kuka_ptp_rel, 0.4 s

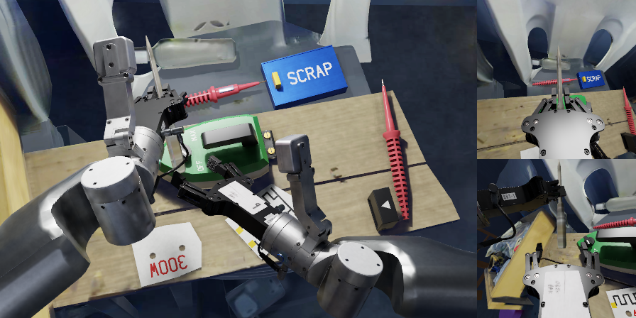R joints 33 38 -75 -121 79 -13 -39, 414 57 232, 78 59 -22, 36 -70 -62, 69. L joints -73 47 80 -114 -118 13 57, 527 88 271, 75 -24 -61, -12 -97 22, 13. Camera 124 68 1119, 32 -7 -95, -22 -97 0

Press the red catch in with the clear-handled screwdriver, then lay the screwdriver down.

R: PTP_REL {A1 0.31, A2 -0.63, A3 0.05, A4 0.71, A5 0.22, A6 0.19, A7 0.05}
R: GRIP(69.7)
L: GRIP(0.0)
